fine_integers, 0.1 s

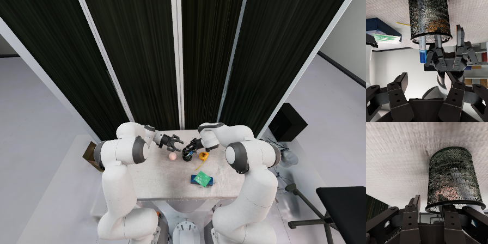R 537 -14 87, 3 76 -65, -100 4 0, 29. L 504 46 168, -26 -92 -29, 96 -28 3, 58. Camera -61 -12 1119, 65 4 -76, 3 -100 -2
53745,-1433,8698,-16647,17309,7681,2944,50408,4553,16788,16592,12203,-12083,5799

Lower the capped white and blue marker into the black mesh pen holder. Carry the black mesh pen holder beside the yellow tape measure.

53279,-3886,12641,-16786,17238,7810,2961,48035,8685,19954,16816,12524,-12196,8500
